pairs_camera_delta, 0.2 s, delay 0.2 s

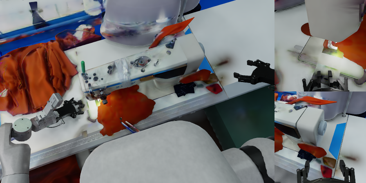R 383 -79 661, -52 -35 78, 76 -60 24, 70. L -270 63 880, 65 -33 69, 65 72 -26, 17. Camera 857, -1 -35 -94

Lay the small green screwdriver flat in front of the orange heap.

L: position x=-15 y=+6 z=-23 rotation rx=-1.4 ry=-1.3 rz=-0.6 grip=+1
